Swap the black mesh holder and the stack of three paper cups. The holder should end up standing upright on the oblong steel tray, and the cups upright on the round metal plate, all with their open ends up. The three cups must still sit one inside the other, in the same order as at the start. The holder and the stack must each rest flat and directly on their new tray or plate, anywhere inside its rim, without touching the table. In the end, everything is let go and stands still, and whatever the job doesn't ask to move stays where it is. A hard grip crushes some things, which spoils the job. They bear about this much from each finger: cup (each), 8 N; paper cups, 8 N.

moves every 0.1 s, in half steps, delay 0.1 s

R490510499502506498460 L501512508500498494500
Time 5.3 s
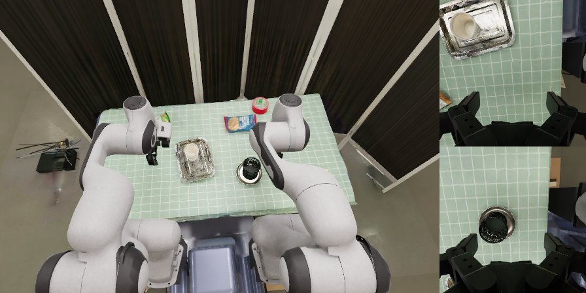C560 R553737377501600498505498400085e557652260 L431736375498600499500499400085e432651258

R478518500504514496460 L501522518501496488500
R460536499505524492460 L501542534502494478500
R452546500503530490465 L503552542502492474500
R454552504499534488474 L507558545502490470500
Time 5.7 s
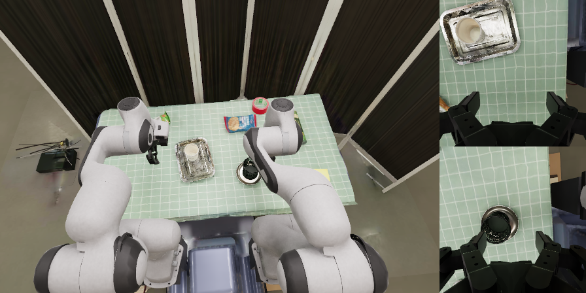C560 R546743376505600500489500401054e555651261 L431743381511599501505500400085e430649265

R459552509497536490484 L509556543502492470500
R469550514497536490493 L513554543502492470500
R473550514497534490500 L513554543502492470500
R481552517495534490500 L517554541504490470500
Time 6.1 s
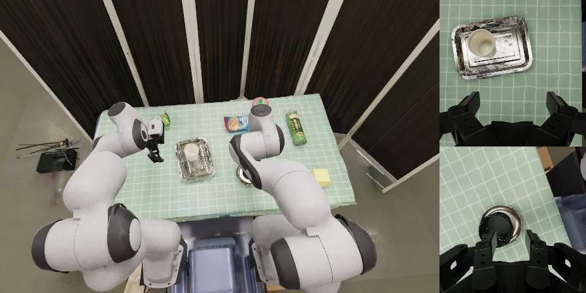C560 R539754378512599495463500407038e550648271 L433754389531595503512500401085e427645279

R486552521495536490500 L517554541504490470500
R496550526495536490500 L521554540504492470500
R500550526495534490500 L521554542506492470500
R510550529493534489500 L523554542506490470500
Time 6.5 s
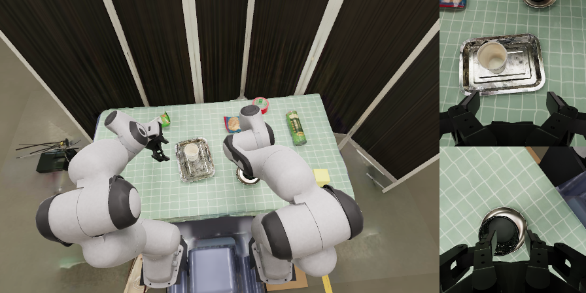C560 R537765381516598487440500420038e548645287 L437765396550586509518500402085e425644295

R515550533493536489500 L525554538506490470500
R521546534493532491500 L525550534506492474500
R520538530494526494500 L522542532508494479500
R516528523494520496500 L518532523505494482500
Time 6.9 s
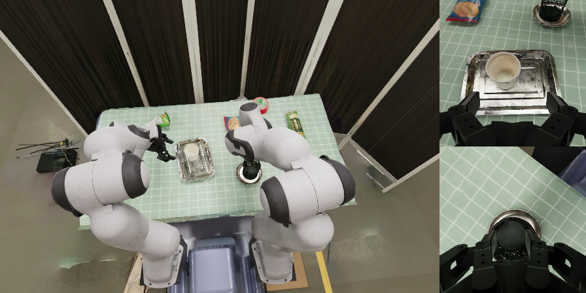C560 R541774387518596478423500437038e549644304 L442776403564575516524500403085e427646310

R507514515498510498500 L509516515503496490500
R509512511498508498500 L505514510503498492500
R511512509498510498500 L509512511503498490500
R513516511496510498500 L509520511503496490500
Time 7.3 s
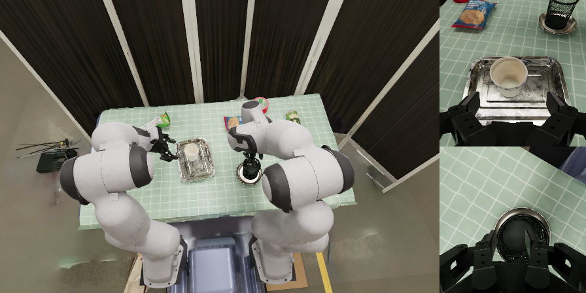C560 R543777389518595475418500443038e551645311 L445778405569570519527500404085e428648317

R511514513496508498500 L505518510502498494500
R509508511498506498500 L507510511502498494500
R507508509498506498500 L507510509502498494500
R509510509498506500500 L505516508502498494500
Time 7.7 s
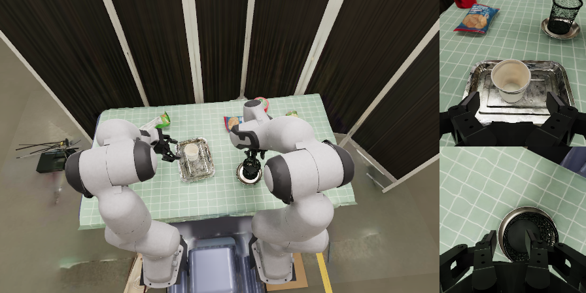C560 R545779392517595473415500448038e553646316 L446781407572566521528500404085e429649322

R509510509498506500500 L507514509500498494500
R506506504 L504506506
L500502504
hold
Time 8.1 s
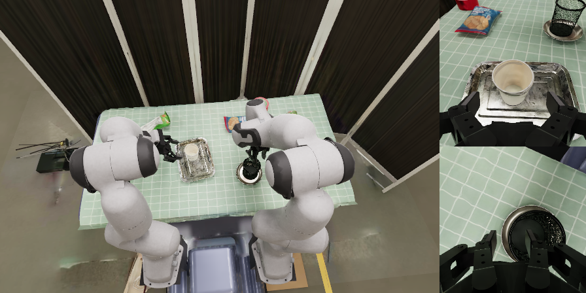C560 R546781392516594471413500450038e554647319 L447783408573565522529500404085e430651325

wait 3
R500506500 L506512500
R500514500 L510524503
R500524502 L518544505
R500532502 L521554510
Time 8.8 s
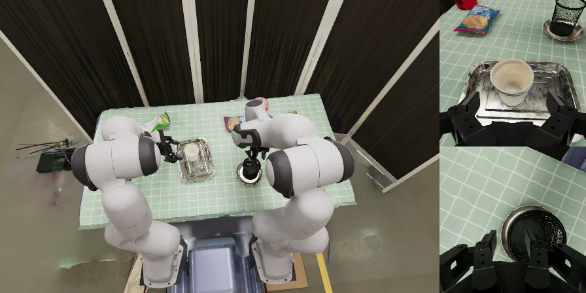C560 R546783392516594471413500450038e554647320 L449787407573564522529499404085e431652328

R500534502 L527556512
R502532500 L529554514
R502530500 L535548517
R502532500 L539544515
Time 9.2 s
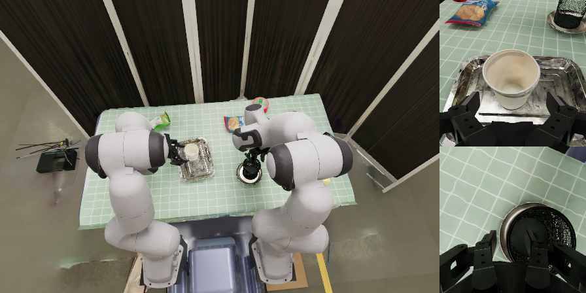C560 R546790392516594471413500450038e556649325 L455798409574564522529499404085e434657337

R500526502500500500462 L533528513502500500479
R500516502500500500462 L521514510502500500479
R502502502500500498465 L504500506500498500482
R502498502500500498474 L500498502500498502491
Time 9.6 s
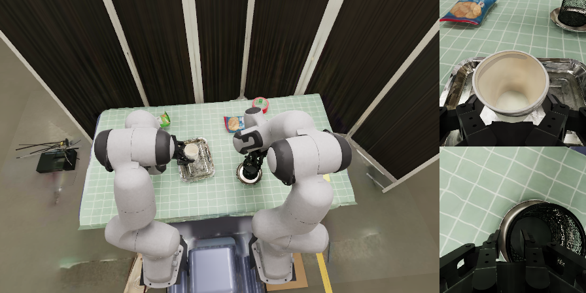C560 R546794392517594471413500450012e556650328 L460801411574564522529500404064e436660340

R502496500500500500483 L500492502
R502494500500500500492 L500484500
R500484500500500500494 L500476500
R500476500498500500494 L498474498
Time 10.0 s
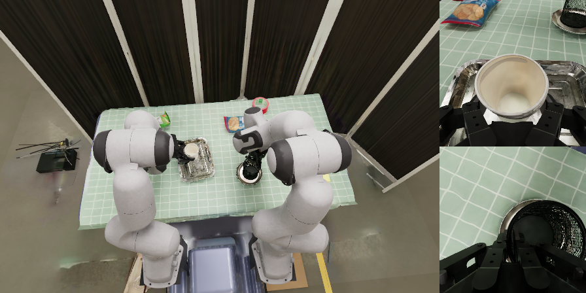C560 R546793393517594472413501450006e556650327 L460799411573564523530500404064e436658338

R498460498498500502494 L498462498
R500452500 L498454498
R500450498 L500450498
R500454498 L500456498
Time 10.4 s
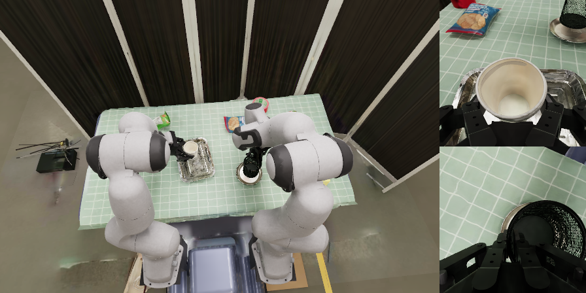C560 R546784393517594471413500450006e555648322 L460790412573564523530500404064e435654333

R498474498 L500478496
R498490500 L498494498
L498504498
hold
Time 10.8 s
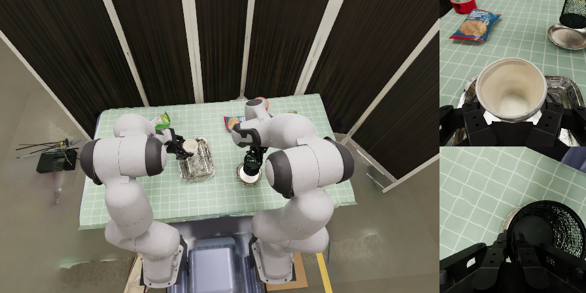C560 R546781393517594471413500450006e554647319 L460787411573564523530500404064e434652329

hold
hold
hold
hold
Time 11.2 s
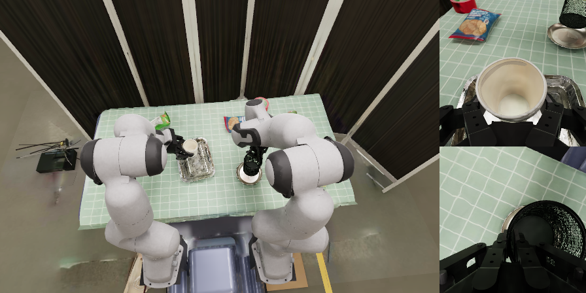C560 R546781393517594471413500450006e554647319 L460787411573564523529500404064e434652329

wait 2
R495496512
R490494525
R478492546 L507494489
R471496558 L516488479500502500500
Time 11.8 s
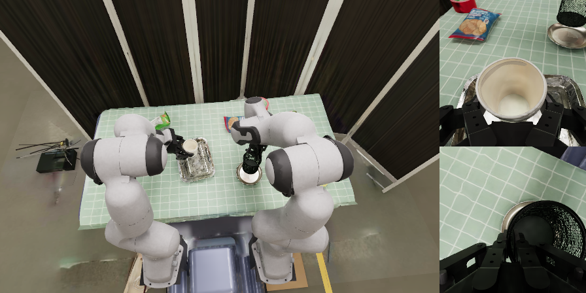C560 R544780397516594471413499450005e554648322 L460787411573564522529500404064e434652327

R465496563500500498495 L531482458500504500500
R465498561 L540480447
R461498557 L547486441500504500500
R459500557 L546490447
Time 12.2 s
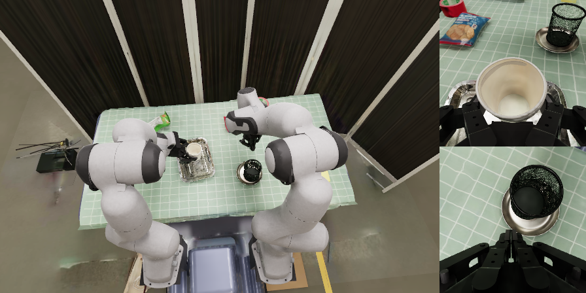C560 R536779410516594471413500450001e555651331 L467784401574565520526500404064e434649322

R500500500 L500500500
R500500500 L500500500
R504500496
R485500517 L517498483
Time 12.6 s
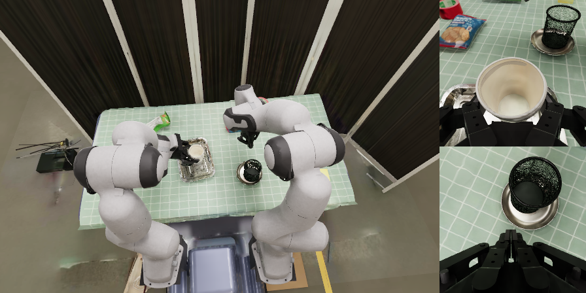C560 R534778412516595472414500450001e555653334 L469784399574564519526499403064e434648320

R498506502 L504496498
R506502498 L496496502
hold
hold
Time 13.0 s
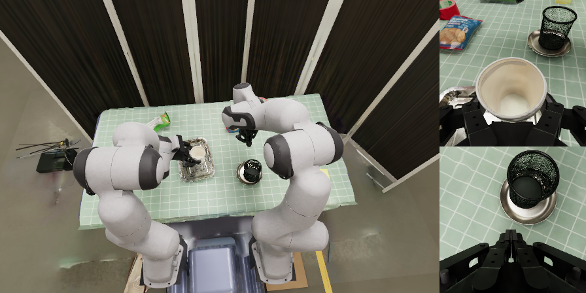C560 R534778413516594471413500450001e555654335 L470784399574565520526500403064e434648319

hold
hold
hold
hold
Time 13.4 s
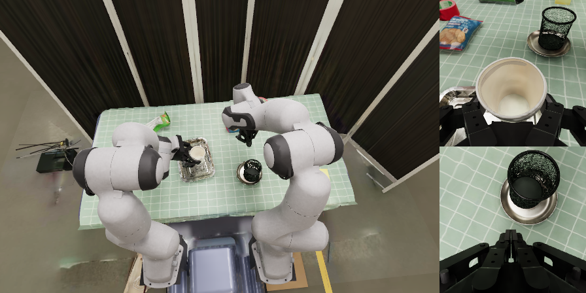C560 R534779413517594471413500450001e555653334 L470784399574564520526500403064e434648318

hold
R505502488500500502537
R512504477500500502537
R523504458500500500534
R530504448500498500525
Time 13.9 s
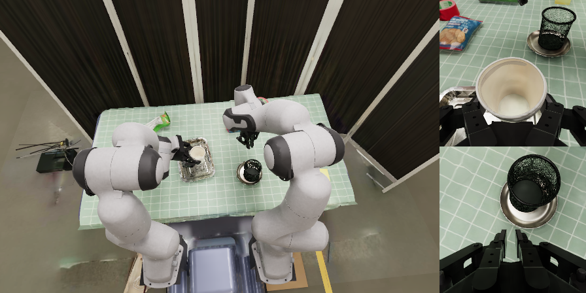C560 R537779408517594471413500450021e555652331 L470783399574564520526500403064e434648318

R531506442498498500517
R530506444498500502508
R530508446
R532508444500498500500
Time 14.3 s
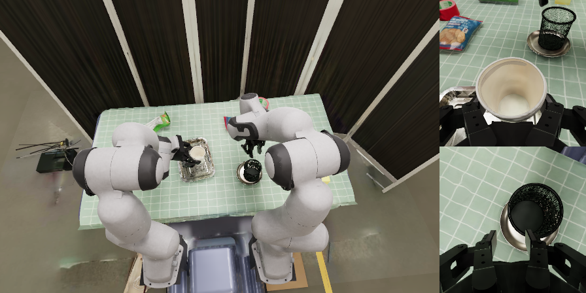C560 R543781397517594470414499449038e554649324 L470783399574564520526500403064e434648318

R526526454
R514542469
R507560490
R504566498
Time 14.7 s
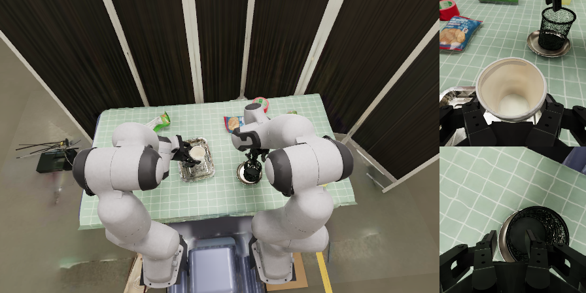C560 R547788390518594470414500448038e554648322 L470783399574564520526500403064e434648318

R500544504500500500463
R500522502500500500463
R502498504500500500466
R500498502500500500475
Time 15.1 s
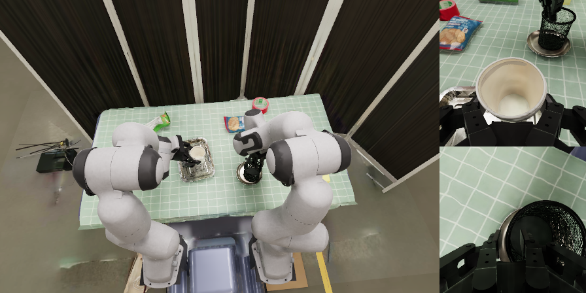C560 R547794390518594470414500448016e556650328 L470783399574564520526500403064e434648318

R500496500498500500484
R500494500498500500493
R500484500500500500494
R498476500500500500494
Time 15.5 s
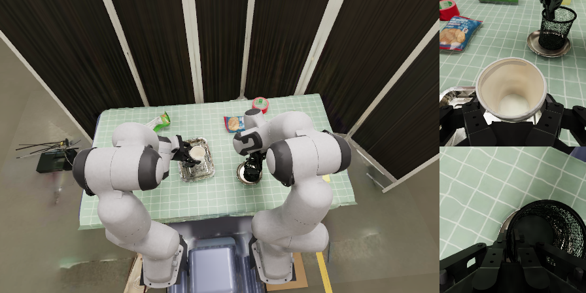C560 R547793390518594470414500448006e555650326 L470783399574564520526500403064e434648318

R498462498500500500494
R498454498
R498452498
R498454498
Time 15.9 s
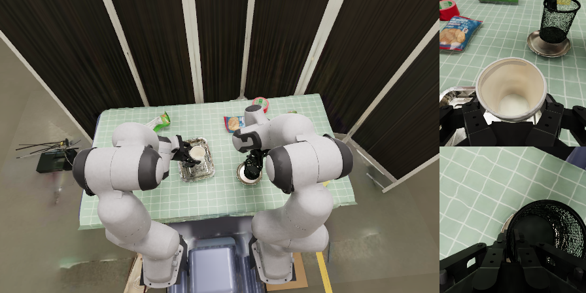C560 R547785390518594471414500448006e554648321 L470783399574564520526500403064e434648318

R496476498
R498492500
hold
hold
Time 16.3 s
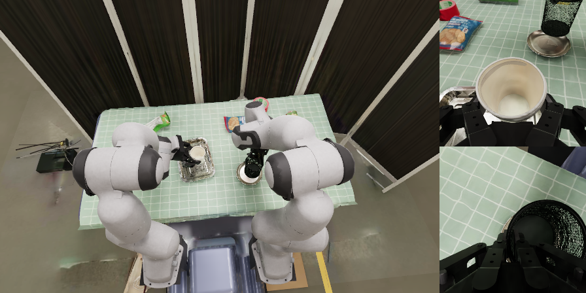C560 R547782390518594470414500448006e553647318 L470783399574564520526500403064e434648318

hold
hold
R493496511 L500500502
R488494525
R474490546
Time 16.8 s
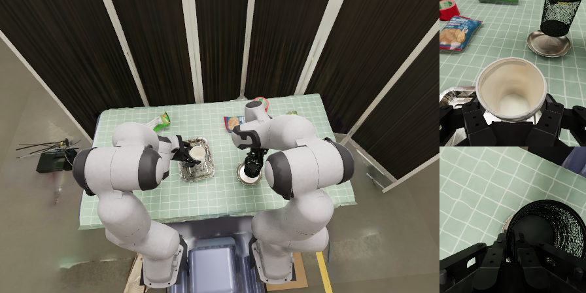C560 R546781392518594471414500448006e554647320 L470783399574564520526500403064e434648318

R470492556
R463494561 L511502491500502500500
R463496557 L520502481
R459496557498502500494 L535500467500504500500
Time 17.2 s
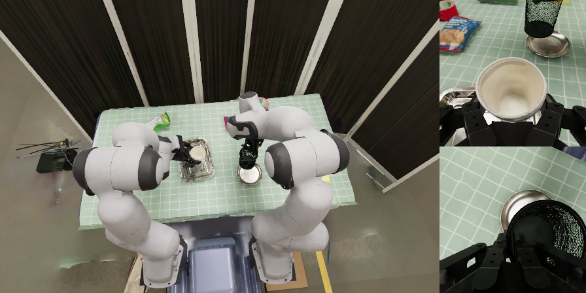C560 R539780404517594470414499448006e554651329 L472784397574564519525500403064e434648317

R458496555 L543498461
R454496553 L551498460500504500500
R452498548 L551500462
R448498544 L551500466500504500500
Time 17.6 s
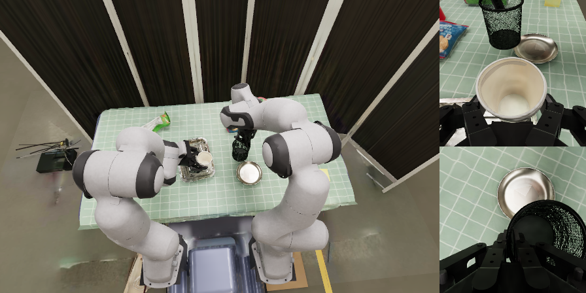C560 R529779415517594470414499449006e553656338 L481784389575564517522500403064e436647314

R446500544 L553500468500504500500
R443500540500502498494 L556500470500506500500
R441500536 L558500474
R438498527 L558500480500504500500
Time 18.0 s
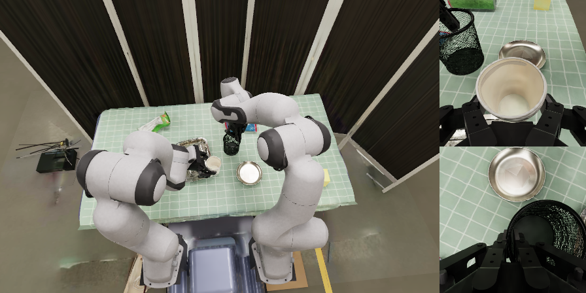C560 R518780423517594470414499450006e550661346 L493784383575564514519500402064e438646312

R436498523 L560500483500504500500
R434500517 L561500489500504500500
R433500513500502498494 L563504493500504502500
R433500507 L562504497500504502500
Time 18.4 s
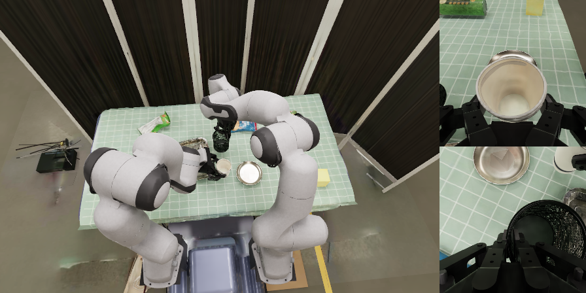C560 R504780426517594470413499450006e546666351 L505783380576564512515500401064e442647312

R432498503 L562504503500504500500
R432498497 L562504507500504500500
R432500495 L563506509500504500500
R433500491498502500494 L563506515500504502500
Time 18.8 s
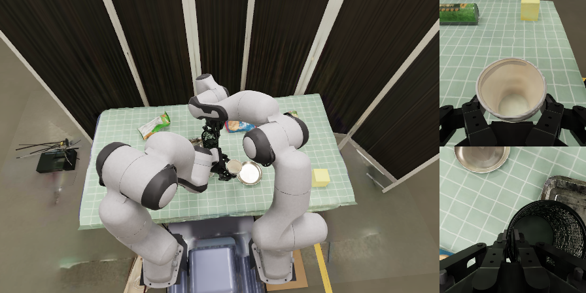C560 R490780426517594470413500450006e540670354 L518784381576564510512500401064e447649315

R433502487 L561506517498504502500
R461500491 L535506513
R467500489 L529506510500502500500
R469500490 L529506510
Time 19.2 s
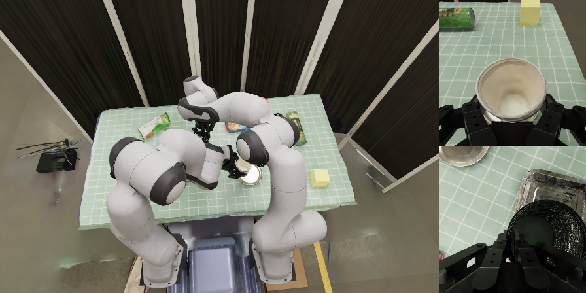C560 R480780424517594469413500451006e535673355 L527784383576565508510500401064e452651320

R457502487 L539506515500504500500
R471502490 L525508510
R484502495 L513510507
R488502497 L511510507
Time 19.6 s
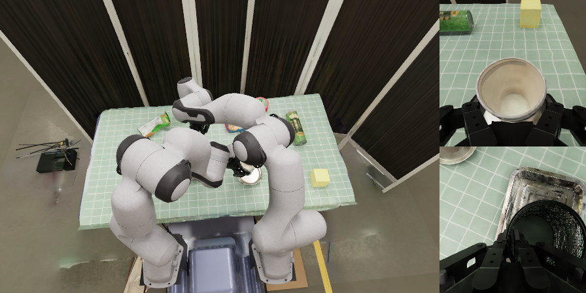C560 R474780422517594469413500451006e533675355 L532785385576564507509500400064e454653322

R481504492 L515512507
R479504490 L515510507
R485502493 L512508505
R488502497 L511508507
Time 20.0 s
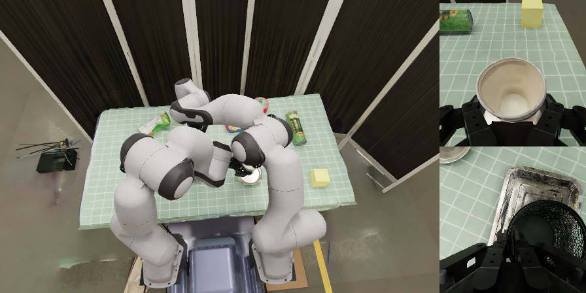C560 R471781420517594469413500451006e531675355 L535787386576564506509500400064e456654324

R486504495e483500493 L511510507500502500500
R484504495e483500493 L512508505
R490500497 L508504503
hold
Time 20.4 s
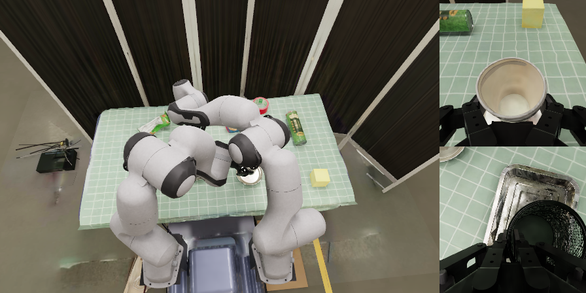C560 R468782419517594469413500451006e530676355 L537788387576564506508500400064e457655325

R504498502
hold
hold
hold
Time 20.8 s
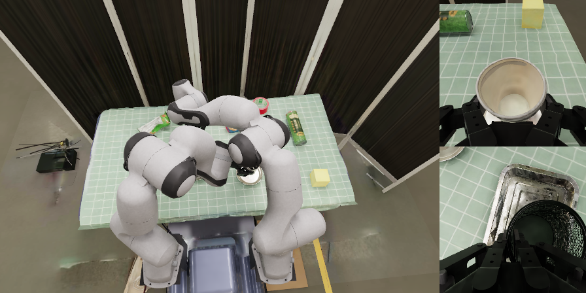C560 R468782420517594469413500451006e529676355 L537788387576564506508500400064e457655326

hold
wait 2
R500514500 L498512500
R500526500 L498522500
R500550500 L496540502
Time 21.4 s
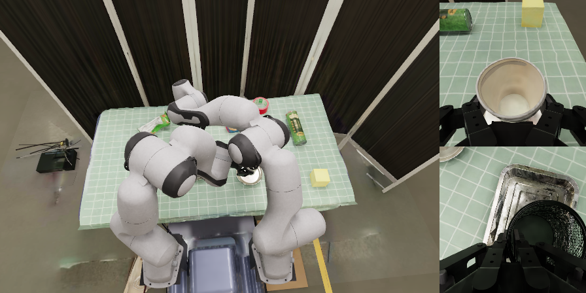C560 R468785419517593468413499451006e529677356 L536791387576565505508499400064e459657328

R500562502 L496548504
R500550502 L498540504
R498532502 L500526502
R500510502 L502510502
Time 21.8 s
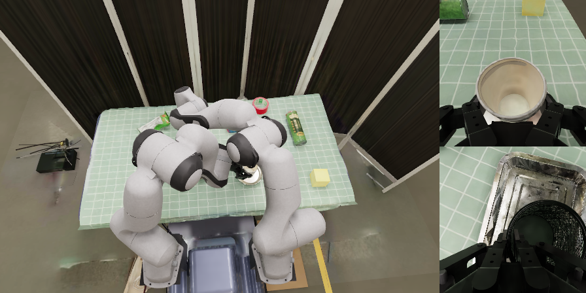C560 R468793419517593468413499451006e528680358 L536798387576565505508499400064e461660332

R500508502e487498493 L500512500
R500508502502502500534e487498493 L500512500500500498521
R496506500502500500534 L498510502500500498521
R498488498500500500532 L486498501502500498518
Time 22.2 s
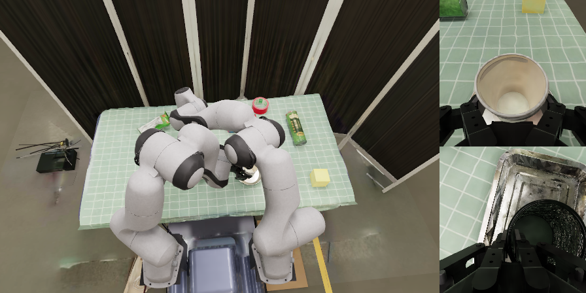C560 R468794419517594469412500452017e527680357 L536801387576565505507499400075e461661333

R502474500500500500523 L476490500502500500510
R502444500500500500515 L458464495
R500428498500500500506 L446440494
R500444498 L450434492
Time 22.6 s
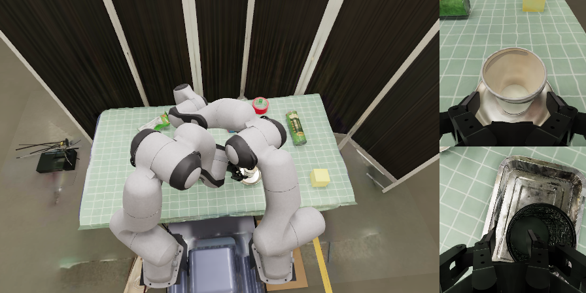C560 R468784420517594469412500452040e527677355 L528795387576565506508500400085e458658330

R500472500 L464450493
R500496500 L479468492
R498494500 L482472495
R498488500e493494491 L482474497
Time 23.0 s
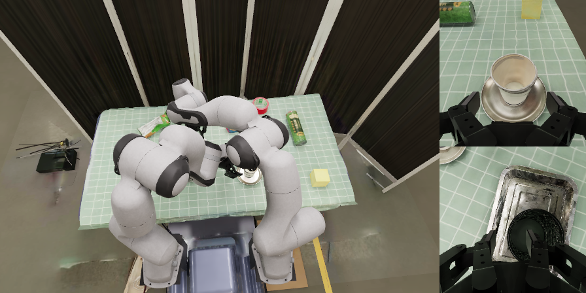C560 R468780420517594469412500452040e528675353 L523787387576565506508500400085e451652323

R500492498e493494491 L486478495
L490484497
R500504498 L490484497
R500504502 L490484497
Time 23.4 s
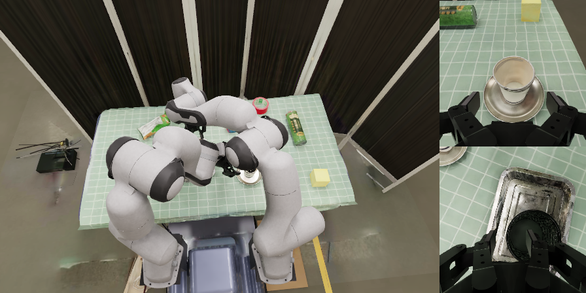C560 R468779419517594469412500452040e527674352 L521784386576565506508500400085e449650320

L488486495
L490486497
L492490497
L496494498
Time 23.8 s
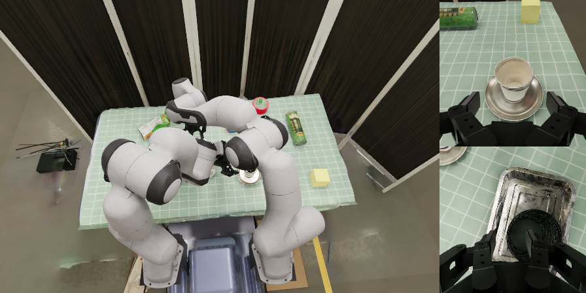C560 R468779420517594469412500452040e527674352 L519781386576565506508500400085e447649318

hold
hold
hold
hold
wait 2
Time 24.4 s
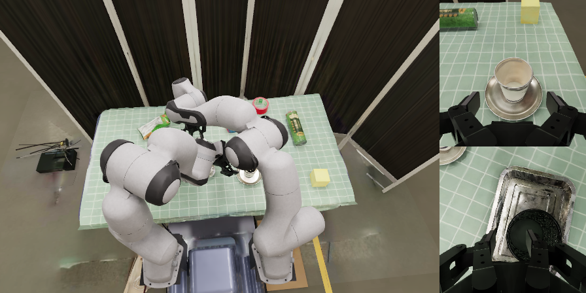C560 R468779420517594469412500452040e527674352 L519781386576565506507500400085e447649317

hold
hold
hold
hold
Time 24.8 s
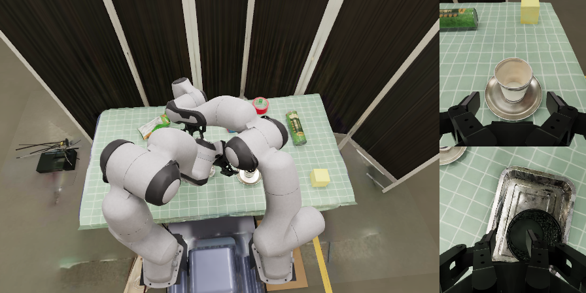C560 R468779420517594469412500452040e527674352 L519781386576565506507500400085e447649317

hold
hold
hold
hold
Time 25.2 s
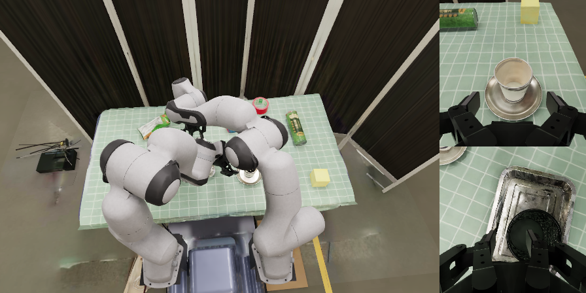C560 R468779420517594469412500452040e527674352 L519781386576565506507500400085e447649317

hold
hold
hold
hold
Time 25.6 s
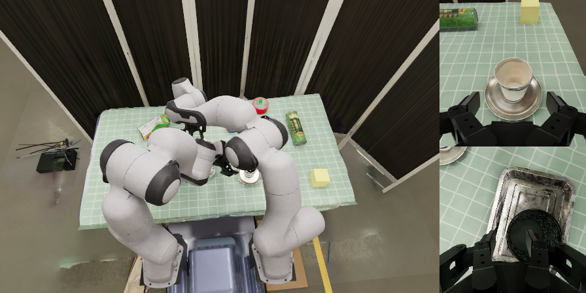C560 R468779420517594469412500452040e527674352 L519781386576565506507500400085e447649317

done
